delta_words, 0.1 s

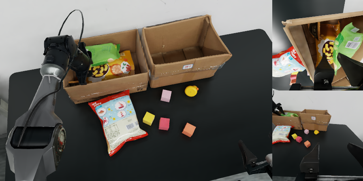R 346 608 143, -19 39 90, 97 -5 23, 87. L -171 663 422, 14 95 29, -7 -28 96, 39. Camera 800, 0 89 45, 100 0 0

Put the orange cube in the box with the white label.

R left 15 up 4 away 2 tipnear 9 ccw 5 tipright 3 close 25 L left 14 up 52 near 18 tipaway 4 open 1
